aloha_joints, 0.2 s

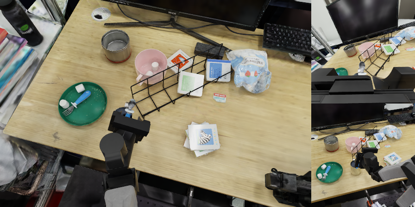R joints 27 79 27 36 19 22, 365 139 104, 96 12 -26, 4 -96 -27, 58. Camera 151 -7 753, 40 11 -91, 26 -97 0
[0.466, 1.383, 0.477, 0.629, 0.333, 0.377, 0.78]

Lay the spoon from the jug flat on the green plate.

[0.466, 1.457, 0.533, 0.733, 0.367, 0.349, 0.79]
